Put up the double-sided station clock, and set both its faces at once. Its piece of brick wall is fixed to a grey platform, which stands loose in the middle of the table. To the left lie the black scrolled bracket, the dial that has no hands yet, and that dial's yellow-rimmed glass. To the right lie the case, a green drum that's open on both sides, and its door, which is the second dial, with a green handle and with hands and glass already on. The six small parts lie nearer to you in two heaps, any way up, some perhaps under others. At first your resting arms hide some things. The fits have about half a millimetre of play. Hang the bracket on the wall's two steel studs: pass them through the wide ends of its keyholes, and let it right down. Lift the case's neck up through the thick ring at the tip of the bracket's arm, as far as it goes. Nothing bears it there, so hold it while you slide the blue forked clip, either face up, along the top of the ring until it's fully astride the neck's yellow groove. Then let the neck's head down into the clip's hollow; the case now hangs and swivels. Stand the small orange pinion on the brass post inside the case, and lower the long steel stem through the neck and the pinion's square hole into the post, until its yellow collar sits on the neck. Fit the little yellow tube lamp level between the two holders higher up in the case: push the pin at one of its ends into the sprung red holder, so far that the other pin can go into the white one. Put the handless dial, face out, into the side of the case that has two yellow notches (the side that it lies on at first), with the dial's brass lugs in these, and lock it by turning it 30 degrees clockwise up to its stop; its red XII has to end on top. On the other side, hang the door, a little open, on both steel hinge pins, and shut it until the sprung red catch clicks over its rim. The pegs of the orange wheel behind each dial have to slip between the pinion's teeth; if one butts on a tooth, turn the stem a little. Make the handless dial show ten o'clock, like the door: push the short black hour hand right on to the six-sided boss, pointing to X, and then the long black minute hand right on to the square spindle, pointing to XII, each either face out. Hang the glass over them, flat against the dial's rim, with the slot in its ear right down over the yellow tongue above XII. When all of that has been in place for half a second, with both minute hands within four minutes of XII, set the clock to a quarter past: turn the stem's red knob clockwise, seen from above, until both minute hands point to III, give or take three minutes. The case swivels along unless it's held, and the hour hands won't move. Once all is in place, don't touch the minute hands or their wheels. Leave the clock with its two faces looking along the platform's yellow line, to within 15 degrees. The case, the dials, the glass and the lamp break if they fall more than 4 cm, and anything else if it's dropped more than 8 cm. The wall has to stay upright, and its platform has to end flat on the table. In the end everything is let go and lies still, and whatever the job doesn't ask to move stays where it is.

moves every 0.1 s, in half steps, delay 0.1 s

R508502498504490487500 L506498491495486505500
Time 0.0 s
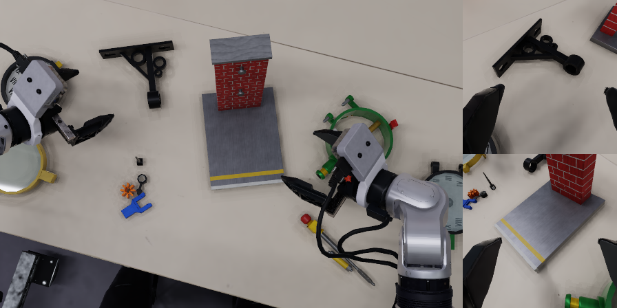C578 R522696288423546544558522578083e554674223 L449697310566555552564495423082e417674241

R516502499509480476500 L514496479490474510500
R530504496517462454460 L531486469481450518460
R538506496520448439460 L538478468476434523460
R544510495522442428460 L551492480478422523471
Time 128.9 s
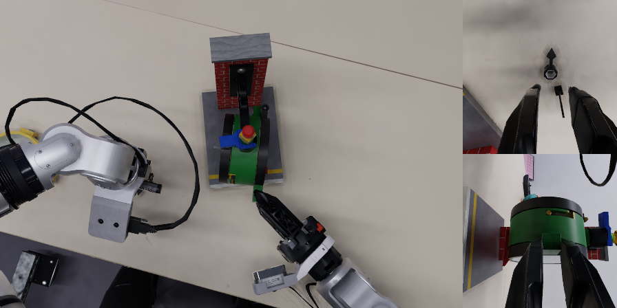C578 R506691274430498572501400499014e553678200 L464706282501600506403500524023e424652261

hold
hold
hold
R506500501500490500490 L502516500
R511502502500482500490 L502528502502500502500
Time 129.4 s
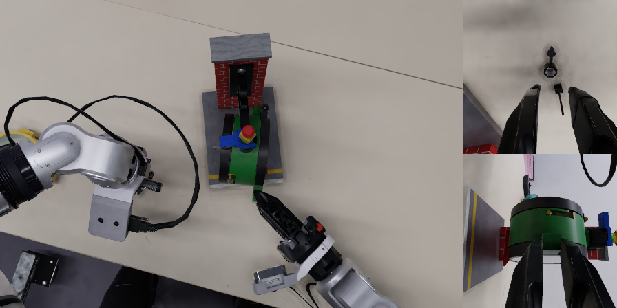C578 R506691274430498571501400498014e553678201 L464706282502600506403500524023e424652261

R511502504500478500490 L500532502505500503500
R506500501498488502490 L498530502
R504500499498494502490 L496526501
L498522498
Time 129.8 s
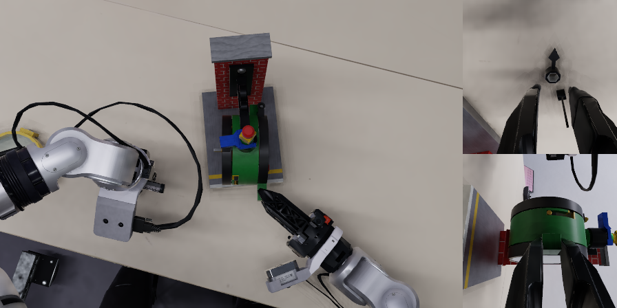C578 R508691274424498565501400498014e555676205 L465710283501600509403499524023e425654261

L496520499
L497522496
L497522496
L498522498
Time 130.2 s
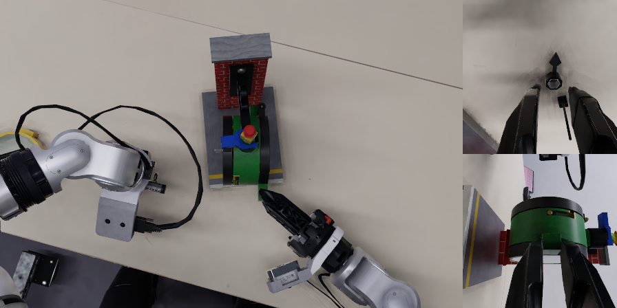C578 R508691274423498564501400498014e555676205 L465712283501600509403499523023e425655261

L498516498
L495512497
L495508495
L497508495
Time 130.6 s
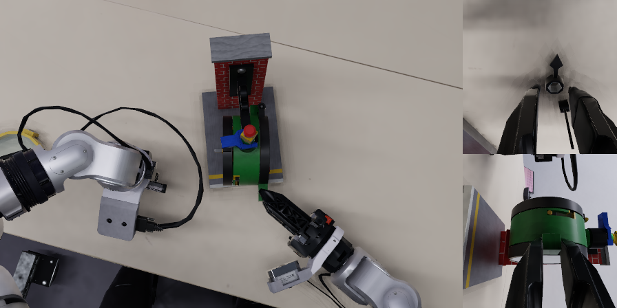C578 R508691274423498564502400498014e556676205 L465714284501600509403499523023e425656261

L497508495
L497508495
L497506496
hold
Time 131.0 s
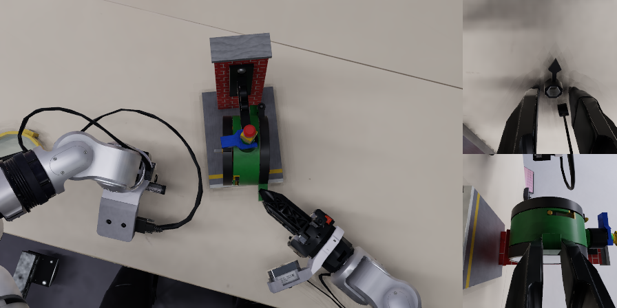C578 R508691274423498564502400498014e556676205 L464715283501600509403498523023e425656261

hold
hold
hold
L500500500502500500477
L500500500502500500477
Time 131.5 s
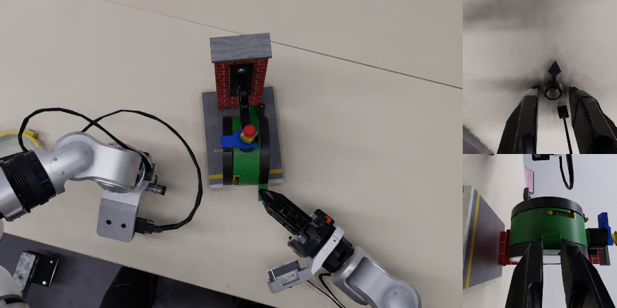C578 R508691274423498564502400499014e556676205 L464715283501600509403499524013e425656261

L500498500500500500487
L500498500500500500487
L500500500500500500487
L502488500
L502476498
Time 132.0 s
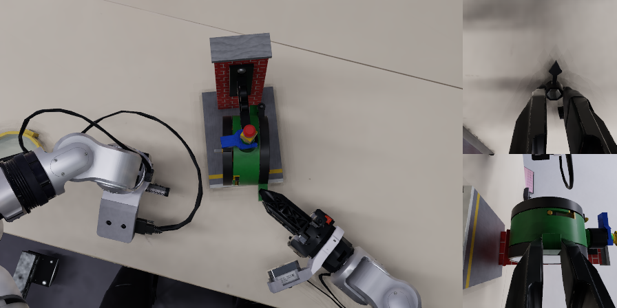C578 R508691274423498564502400499014e556676205 L464715283500600509403498524013e425656261

L502458498
L502446502
L504460501
L504480499
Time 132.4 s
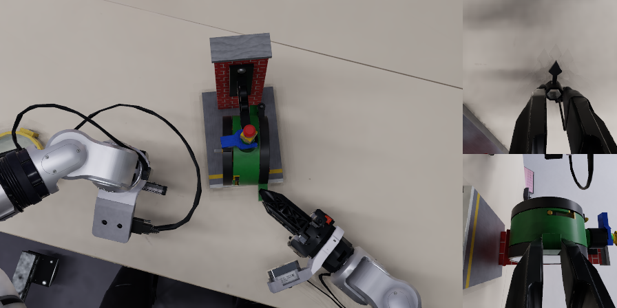C578 R508691274423498564502400499014e556676205 L464709283500600509403498524013e424654261

L504492499
L503494504
L503494504
L501494504
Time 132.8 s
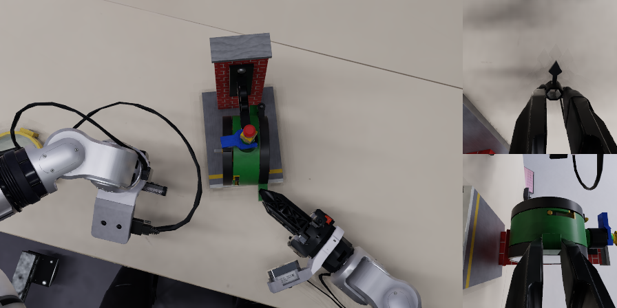C578 R508691274423498564502400499014e556676205 L464708282500600508403498524013e424653261

L501496504
hold
hold
hold
